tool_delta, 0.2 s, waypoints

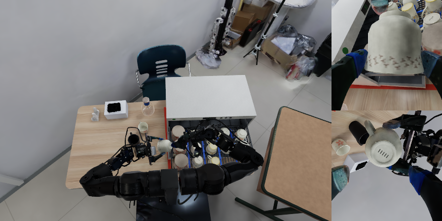R 31 954 351, -82 58 -3, -44 -65 -62, 75. L -34 997 348, 92 27 29, 14 46 -88, 68. Camera 1263, -2 87 49, 100 2 0

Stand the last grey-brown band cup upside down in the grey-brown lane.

R502502504500500498516 L500500500500500500459
